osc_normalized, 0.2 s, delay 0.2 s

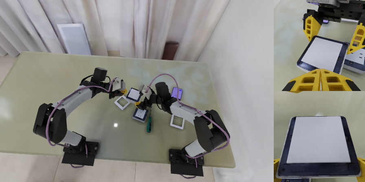R 306 -9 119, 28 82 -51, 95 -32 0, 86. L 310 80 173, 17 -86 -49, -99 -13 -12, 0. Camera -104 -5 914, 50 2 -87, 8 -100 3

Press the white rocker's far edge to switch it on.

[0.000, 0.000, 0.000, 0.000, 0.000, 0.000, 0.04, -0.005, -0.029, -0.133, 0.007, -0.021, -0.022, 1.00]
